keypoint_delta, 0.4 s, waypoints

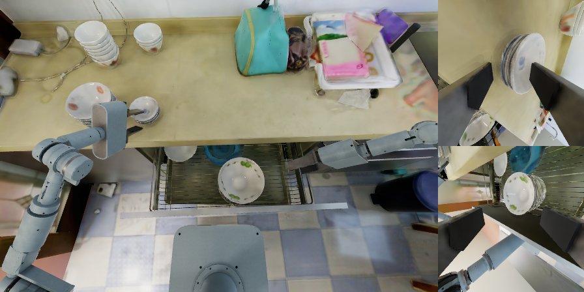R 265 603 163, -69 72 -7, 72 70 6, 88. L -288 589 333, 21 73 65, 22 -68 70, 56. Base. Head 0 68. Camera 643, 0 93 37, 100 0 0

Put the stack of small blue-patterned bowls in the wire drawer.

R500500500503503500497497500 L503513504496516485504488512 B500500500
